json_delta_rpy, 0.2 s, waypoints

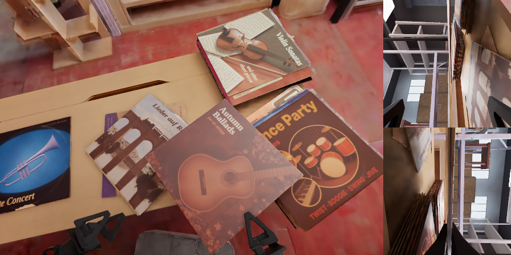R 295 -233 113, 85 53 -4, 4 2 100, 4. L 257 122 116, 72 -69 -1, -1 0 -100, 89. Camera 280 -152 725, 37 14 -92, 11 -99 -10

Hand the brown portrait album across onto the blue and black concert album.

{"right": {"position": {"x": -4.4, "y": 39.8, "z": 10.0}, "rotation": {"roll": 1.4, "pitch": -1.2, "yaw": -4.0}, "grip": 0.00}, "left": {"position": {"x": 12.1, "y": -18.8, "z": 0.0}, "rotation": {"roll": 0.4, "pitch": 0.0, "yaw": 2.1}, "grip": 1.00}}
